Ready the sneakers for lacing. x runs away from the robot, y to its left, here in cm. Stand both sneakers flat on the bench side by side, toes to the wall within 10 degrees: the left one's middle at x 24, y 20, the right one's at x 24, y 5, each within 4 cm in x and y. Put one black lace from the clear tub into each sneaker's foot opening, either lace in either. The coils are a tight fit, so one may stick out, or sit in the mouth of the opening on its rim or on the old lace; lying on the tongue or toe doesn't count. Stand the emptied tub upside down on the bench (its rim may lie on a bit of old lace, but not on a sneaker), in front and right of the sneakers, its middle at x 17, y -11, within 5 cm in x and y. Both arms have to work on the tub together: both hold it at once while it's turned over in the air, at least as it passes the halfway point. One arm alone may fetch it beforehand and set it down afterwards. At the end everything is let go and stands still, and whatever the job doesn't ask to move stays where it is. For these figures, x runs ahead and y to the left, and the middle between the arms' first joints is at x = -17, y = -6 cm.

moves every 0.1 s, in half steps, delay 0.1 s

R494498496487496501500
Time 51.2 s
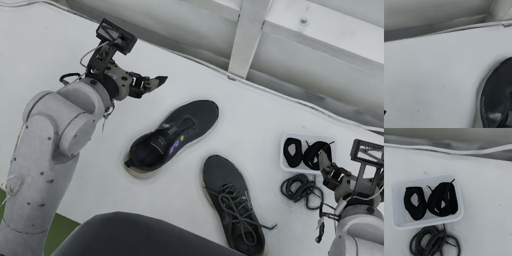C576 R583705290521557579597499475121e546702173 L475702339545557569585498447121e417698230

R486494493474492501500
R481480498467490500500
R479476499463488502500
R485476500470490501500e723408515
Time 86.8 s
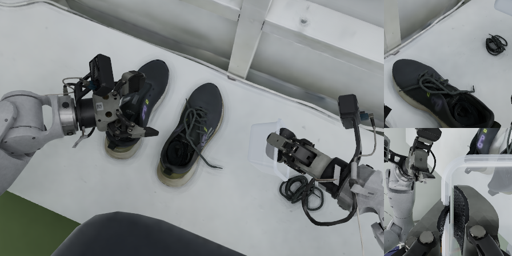C576 R535676294428538558543590494002e609631186 L488693311598514517519479404111e383683234

R494476496501502513500 L615462438519528456500
R497492499 L616462437519530456500e582540535
L613466443516528459500e574526550
L606476444515526466500
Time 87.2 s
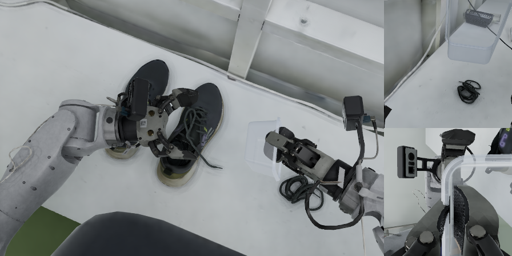C576 R533672293426531559535593495002e609631185 L510685298598482496494492400111e400693238

L592486460508516479500
L576496478504508489500e540504539
L567504487e523496545
L568512484
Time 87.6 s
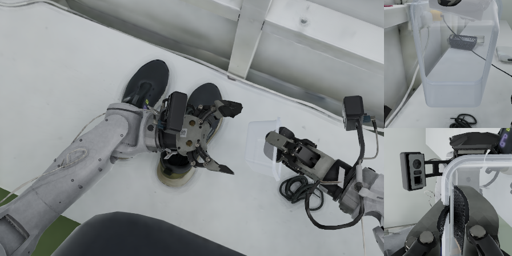C576 R533672293426531559535593495002e609631185 L527683291594469486485500401111e412696245

L561510485500502500494
L559506488499502498494e526496532
L534504493499500498487e509494529
L511504495501502502487
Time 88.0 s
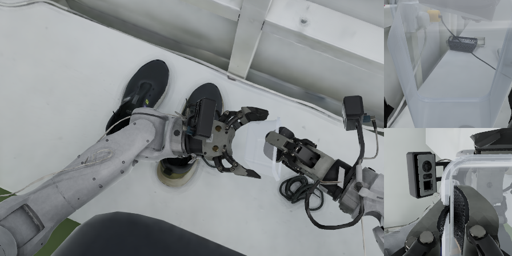C576 R533672293426531559535593495002e609631185 L539684289594469485484500401105e417696250

L500504500499500503487
L501502502500500500487
L501500502500500500487
L501502502500500500487
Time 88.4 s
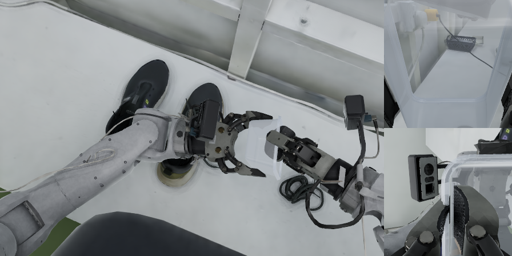C576 R534672293426531560535593495002e609631185 L539685289594469484483500401093e417695252

L501502502500500500494
L501500502500500500494
R503498497500500509500 L501502502502500508494
R507498497501500517500 L501504502503500516504
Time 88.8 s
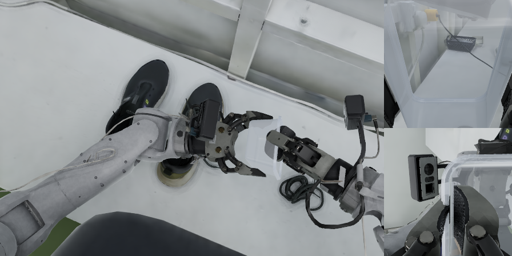C576 R534672293426531560535593495002e609631185 L540685289594469484483500401093e417695252

R514500496504500531500 L498504501505498531500
R517502494506498541500 L498508501506498541500e454480534
R523504494508500549500 L498508501509500549500e454472552
R525510493507500552500 L497512499512502554500
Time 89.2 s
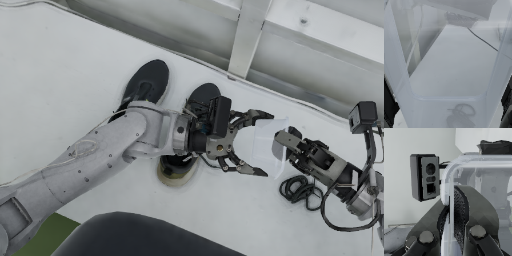C576 R537670293421510561512599499003e609636185 L540685289598492484484498401093e412693256

R523514494507498552500 L496510500511500552500
R522514494505498548500 L495510503510500550500
R516514497504500538500e491548518 L495508504510500540500
R512512497505500529500e490544511 L497504503509500529500
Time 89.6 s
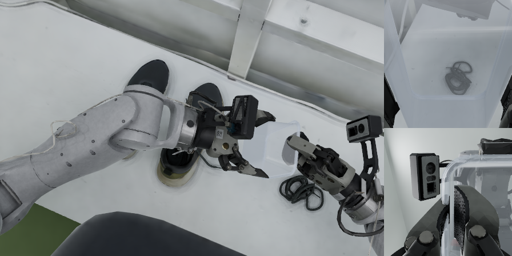C576 R542672292423479560477597504003e608643189 L540687288595528484484498401092e410688265

R505508497502500514531 L497504503505500515500
R500506500500500504531 L497502503
R524512495500500500523
R551526487500502500506
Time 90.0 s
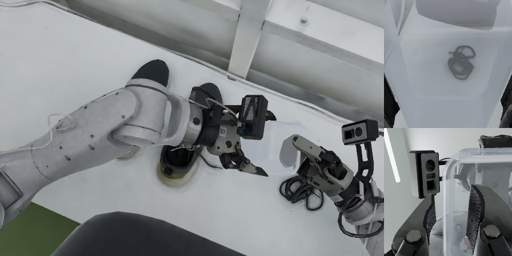C576 R543672291424470558467594506030e607647190 L539687289591538485484500401092e412686269

R579534481495504494506 L498520490501500511500
R591534473491504486505 L495542485502500523500
R600512460483506464527e507464415 L492568468506502541500
R601496447477506445524e503444384 L490584460509504553500
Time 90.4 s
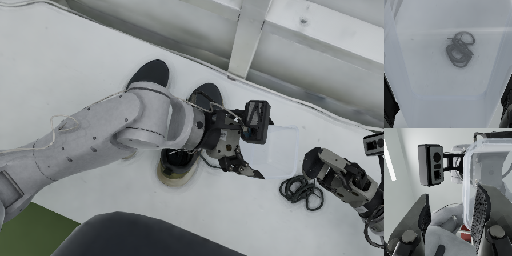C576 R556678285422479558475597501041e607646183 L538695288585550487486498401092e413686271

R604472445479506441535 L492592451512504559500
R596472446480506443523 L492600453512504563500
R575474461487506458522 L492602451510504564500
R554476475493506470511 L492602453512504563500
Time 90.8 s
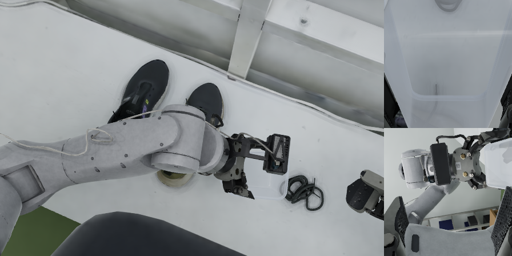C576 R572677274422520559513598484081e607637165 L534715280555583491486499401092e425684275

R528490489495502485506 L492598455510504559500e594472522
R514492498 L492592460509502558504e596442546
R507500501 L491588476510504546500
R507502501 L493584485510504535500
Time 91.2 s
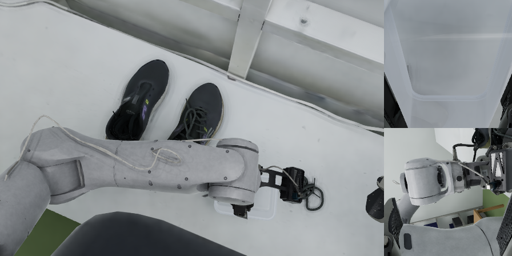C576 R577674271424529558522596481089e606635161 L532735272517598496486498401092e442679279

R507502501 L494576487505502520500
R507502501 L500564491502502510500e529486500
R505500502 L500550496e518482509
R505500502 L499536503
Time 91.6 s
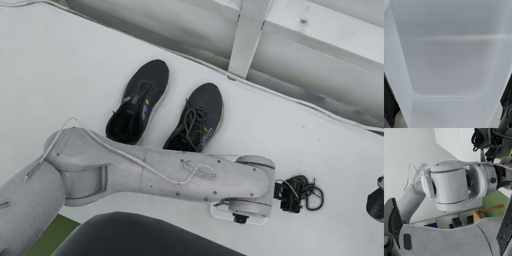C576 R577674272425529559522596481089e606635161 L531749269504600498485499401091e451676278

L500518500
L503506497
L502502495
L502500495
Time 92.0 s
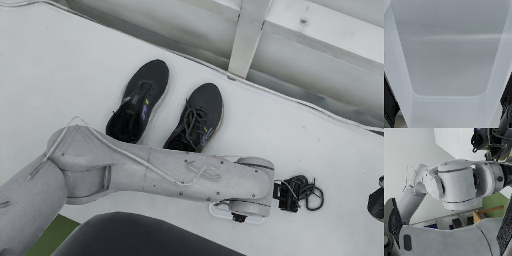C576 R578674272425529559523596481089e606635161 L531752270503600499485500401091e452675279

L503500497
L503500497
L503500497
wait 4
L500500500500500500525
L500500500500500500525
L500472500499500494519
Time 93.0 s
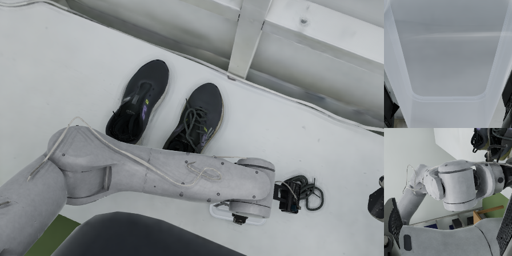C576 R578674272425529559523596481089e606635161 L531752270503600499484499401105e452675279

L500446500498500490500e479468541
L498418505498498481500e460456556
L493406514501498478500
L483400510497496470500
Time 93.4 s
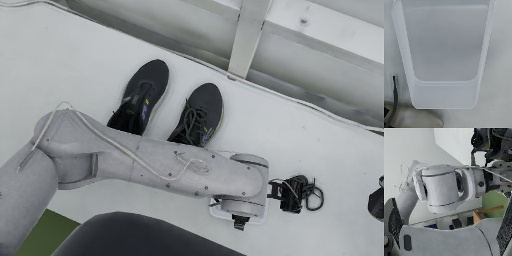C576 R578674272425529559523596481089e606635161 L531741269512599497485499401116e446670286

L478394510496492462500
L478418510496492469500e412470534
L480442505496496478500e437468525
L487472506499498489500
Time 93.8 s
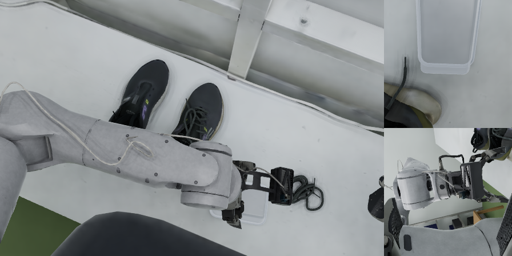C576 R578674272425529559523596481089e606635161 L528723270534594495489499401116e431666292

L494490505
L500498504
L500498504
L500498504
hold
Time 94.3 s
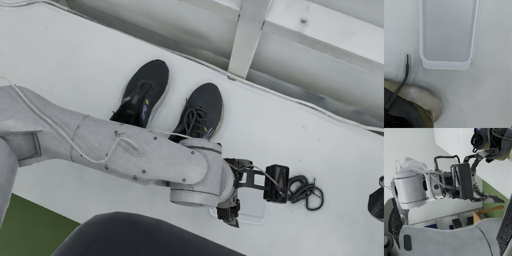C576 R578674272425529559523596481089e606635161 L527721270537593495489499401116e427665293

hold
hold
hold
hold
